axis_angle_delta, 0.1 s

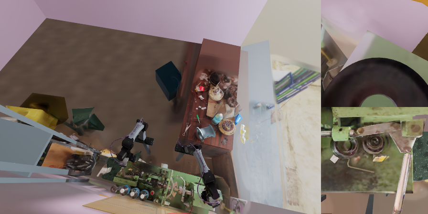R 275 -272 310, 47 0 -88, 1 -100 0, 93. L 403 464 303, 60 36 -71, 51 -86 -1, 75. Camera 361 44 1713, -42 -10 -90, -23 97 0

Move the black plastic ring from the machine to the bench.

right position: 0.0 0.0 0.0
left position: -0.2 0.5 1.9; rotation: 0.36 -0.91 0.18 2.4; gripper: 3.4
